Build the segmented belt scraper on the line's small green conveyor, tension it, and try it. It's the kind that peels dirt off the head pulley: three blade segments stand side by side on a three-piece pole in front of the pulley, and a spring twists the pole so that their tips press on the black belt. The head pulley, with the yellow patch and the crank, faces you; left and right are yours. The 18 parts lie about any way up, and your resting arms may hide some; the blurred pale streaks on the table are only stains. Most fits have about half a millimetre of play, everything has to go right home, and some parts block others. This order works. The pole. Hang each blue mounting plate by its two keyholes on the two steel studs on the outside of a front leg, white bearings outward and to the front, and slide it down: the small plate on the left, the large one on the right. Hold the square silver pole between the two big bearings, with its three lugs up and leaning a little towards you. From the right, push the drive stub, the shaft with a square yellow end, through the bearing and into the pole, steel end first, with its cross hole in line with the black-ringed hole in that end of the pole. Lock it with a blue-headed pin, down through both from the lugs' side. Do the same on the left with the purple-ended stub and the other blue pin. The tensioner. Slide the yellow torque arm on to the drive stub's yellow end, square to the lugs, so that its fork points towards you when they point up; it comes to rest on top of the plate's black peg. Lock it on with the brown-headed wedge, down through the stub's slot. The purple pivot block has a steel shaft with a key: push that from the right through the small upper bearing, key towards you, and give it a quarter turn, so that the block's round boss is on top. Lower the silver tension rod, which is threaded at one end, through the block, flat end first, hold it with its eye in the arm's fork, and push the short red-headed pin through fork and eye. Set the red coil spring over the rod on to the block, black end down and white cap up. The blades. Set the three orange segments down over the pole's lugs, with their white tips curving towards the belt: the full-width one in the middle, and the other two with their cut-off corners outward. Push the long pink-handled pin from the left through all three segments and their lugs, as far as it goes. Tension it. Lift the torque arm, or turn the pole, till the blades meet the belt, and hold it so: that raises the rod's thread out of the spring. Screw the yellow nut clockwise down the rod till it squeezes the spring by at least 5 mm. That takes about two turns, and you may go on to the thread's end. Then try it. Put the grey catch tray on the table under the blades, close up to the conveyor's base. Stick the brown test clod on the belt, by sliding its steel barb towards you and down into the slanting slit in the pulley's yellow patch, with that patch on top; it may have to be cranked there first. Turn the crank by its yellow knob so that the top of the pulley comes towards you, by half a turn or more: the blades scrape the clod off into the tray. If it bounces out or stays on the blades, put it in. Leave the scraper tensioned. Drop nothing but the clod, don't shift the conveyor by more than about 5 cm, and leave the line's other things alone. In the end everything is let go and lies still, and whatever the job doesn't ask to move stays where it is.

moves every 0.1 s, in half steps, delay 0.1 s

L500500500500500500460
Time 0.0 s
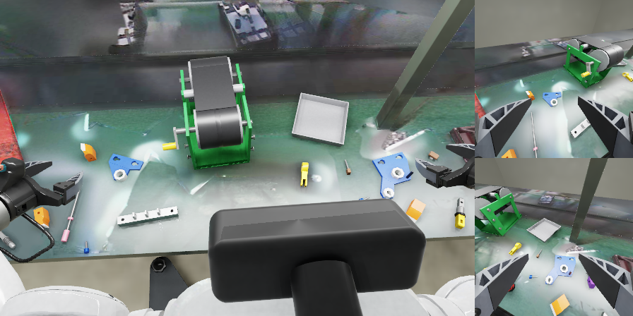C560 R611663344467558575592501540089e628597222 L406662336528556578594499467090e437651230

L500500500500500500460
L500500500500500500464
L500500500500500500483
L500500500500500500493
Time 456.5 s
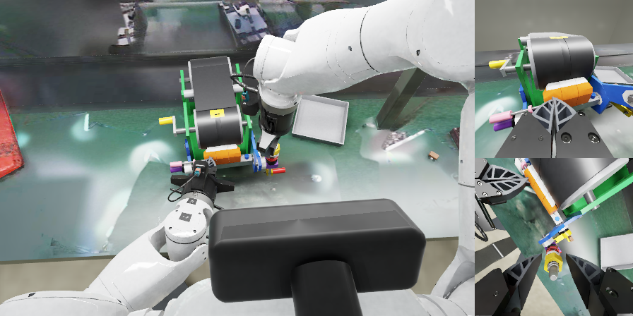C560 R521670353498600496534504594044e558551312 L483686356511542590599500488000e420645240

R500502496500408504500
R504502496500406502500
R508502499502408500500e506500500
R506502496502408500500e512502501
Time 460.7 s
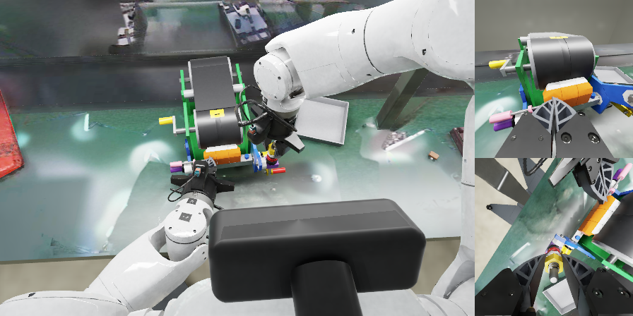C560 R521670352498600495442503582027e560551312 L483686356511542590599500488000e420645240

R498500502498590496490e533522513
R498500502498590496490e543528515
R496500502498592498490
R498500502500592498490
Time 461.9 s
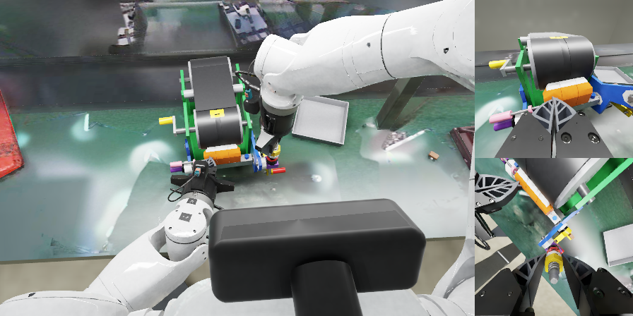C560 R521670352498600495554505584035e568558315 L483686356511542590599500488000e420645240

hold
hold
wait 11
R500490502 L499496492
R502482502 L497492484
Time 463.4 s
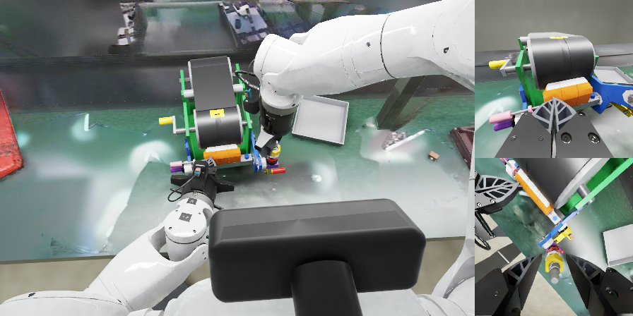C560 R521670352498600495554505584043e568557315 L483686356511542590599500488000e420644240

R500478502e479468486 L500492478
R502484500e469466486 L504498480
R508486503 L503498482
R506488500 L504498480
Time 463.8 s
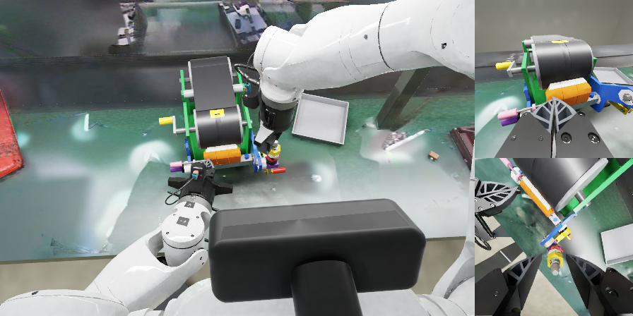C560 R521666353497600495554505584043e565552313 L482684353510542590599500488000e418643239

R504488500 L504496480
R502488500e471476486 L503498482
R502488500e465472483 L503498484
R508488505 L503500484
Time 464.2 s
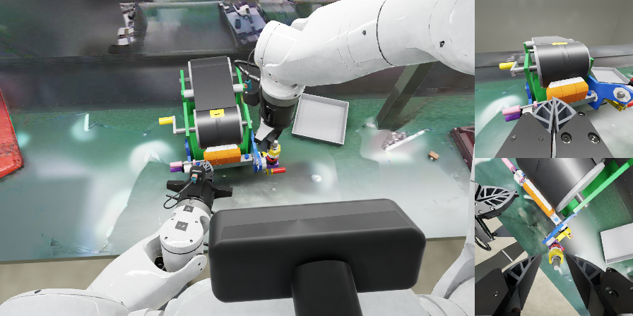C560 R520663352497600495554506584043e563549311 L481683351510542590599500488000e417642237

R506492502 L503498484
R504492500 L503500484
R504492500e477484488 L503500486
R504490500e471482486 L503500486
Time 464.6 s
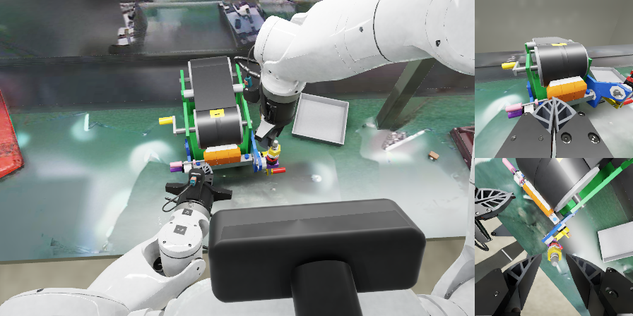C560 R521661353497600495554506584043e560547309 L481682349510542590599500488000e416641236

R508490503 L503498486
R506492502 L503498486
R504492502 L503498486
R504492502e481488489 L503498486
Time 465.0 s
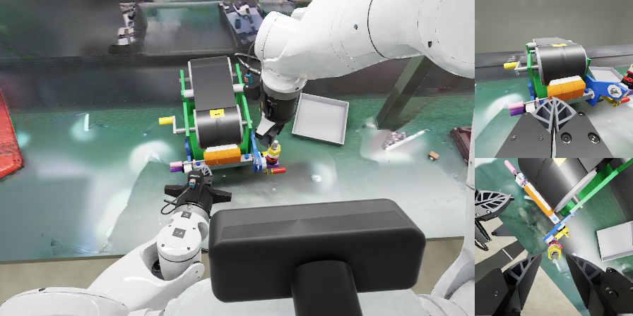C560 R521659353498600495554505584043e557544307 L481681347510542590599500488000e415640235

R504490502e477486486 L503500486
R506492504 L505500486
R504496502 L505502490
L505502492
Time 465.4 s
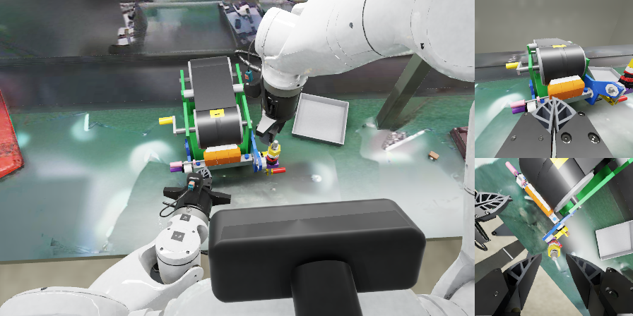C560 R521658353498600495554505584043e554542306 L481680346510542590599501488000e415640234

L504504494
L506504494
L506504494
L506504494
L504504494
L504504494
L504502496
L504502496
L504502496
L504502496
L504502496
L502502498
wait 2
L500498504502502500500e498500500
L495488516508504505500e498498502
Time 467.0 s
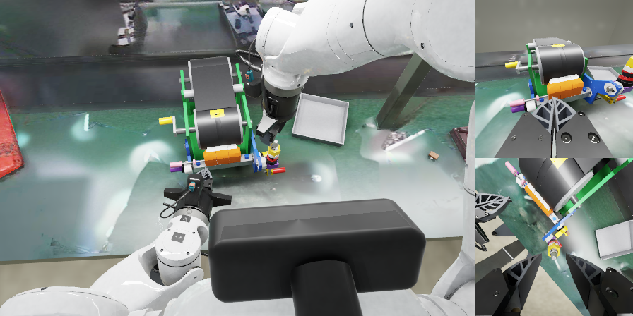C560 R521658353498600495554505584043e554542306 L481681345511542590599500488000e415640234

L483474533517506511500e496496504
L474462548527510518500e493496508
L470452558532514525500e491494509
L467448560534518531500e489494511
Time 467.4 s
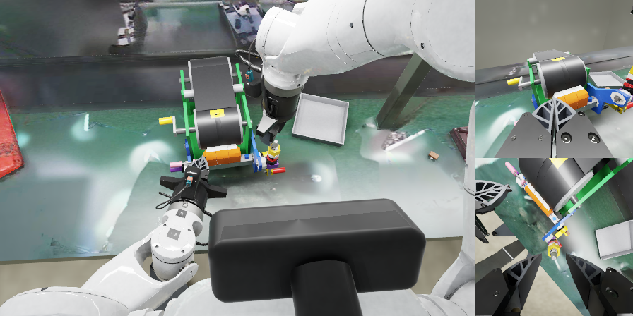C560 R521658353498600495554505584043e554542306 L479674352514530595598512482000e414639234

L470448558535520537500e489492513
L470454554535522545500e489492513
L472466550532526551500e489492513
L469480544528528554500e487490513
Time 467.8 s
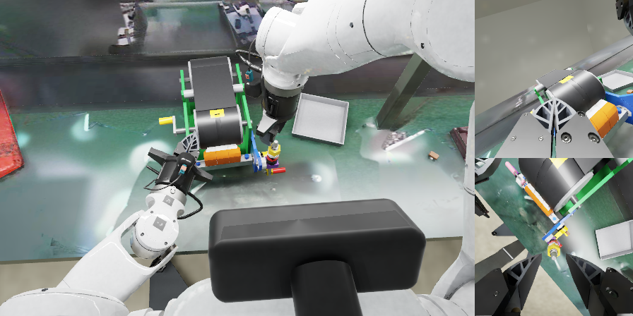C560 R521658353498600495554505584043e554542306 L474664363525511596586544473000e412638237

L461498537520526560500e487488513
L453514533515522563500e487488513
L446526530509520561500e489490513
L438538525504516558500e489490511
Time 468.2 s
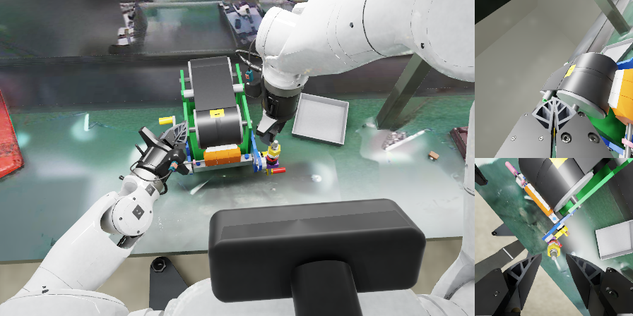C560 R521658353498600495554505584043e554542306 L468665369539511591553579468000e409636239

L430540523500512556500e489490511
L431540517498510550500e491492509
L435532515497506540500e493494508
L447526510496502530500e496494506
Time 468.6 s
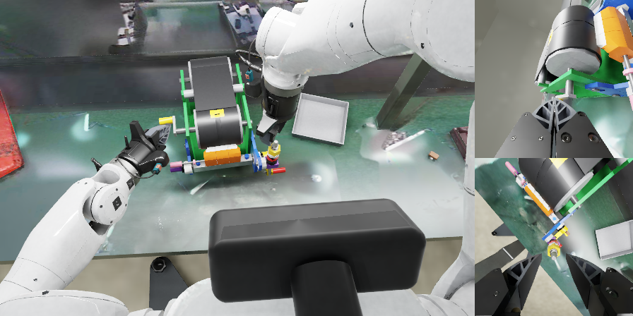C560 R521658353498600495554505584043e554542306 L455673373540527588517592464000e408634241

L465514505497502518500e496496504
L484506503499500508500e498498502
L494502504
hold
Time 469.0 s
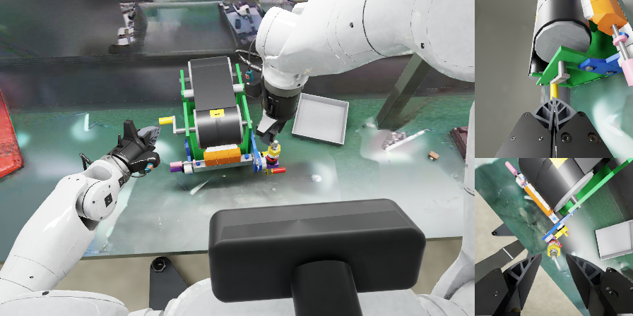C560 R521658353498600495554505584043e554542306 L450676374537533587506593463000e407633241

hold
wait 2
R514486499e511488493
R542458495e530470478
R551450494e538464473
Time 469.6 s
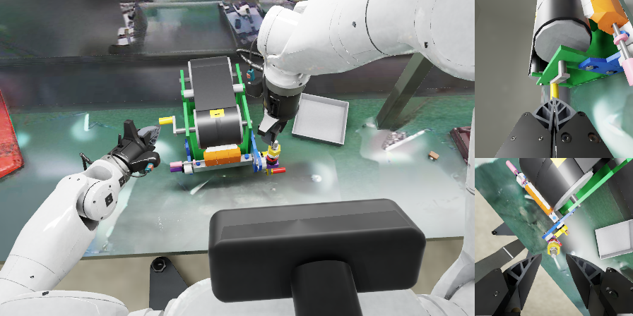C560 R523656353498600495553505584043e555541305 L449676374537533587506593463000e407633241

R528472496e523480484
R506494494
hold
hold
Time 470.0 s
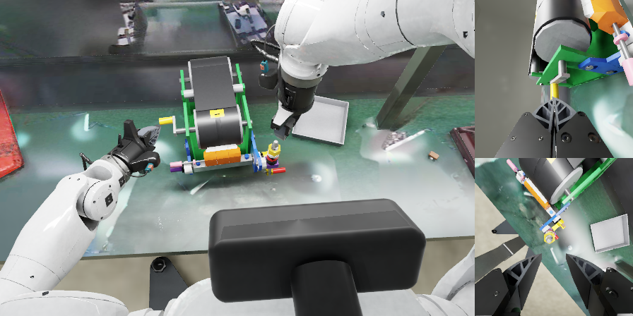C560 R528651352498600496554505584043e559537302 L449676374537533587506593463000e407633241

hold
R500500502e502502502
R502502506502496500500e502504504
R503506516504492500500e504506506
R502512522506490500500e505512510
R502514530508486501500e509514513
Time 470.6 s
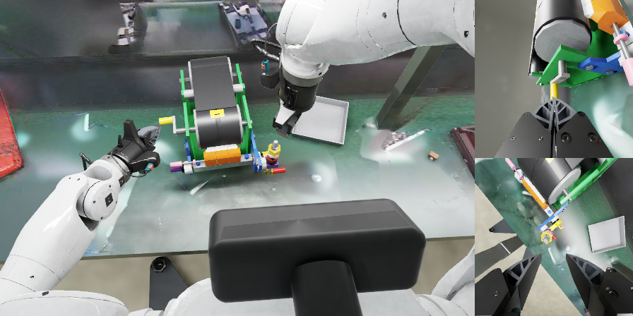C560 R529651354498600497551503586043e560538303 L449676374537533587506593463000e407633241

R503516536512482499500e511516515
R503516542512480499500e513520517
R502518548514478501500e515522519
R502520552516474501500e517526519
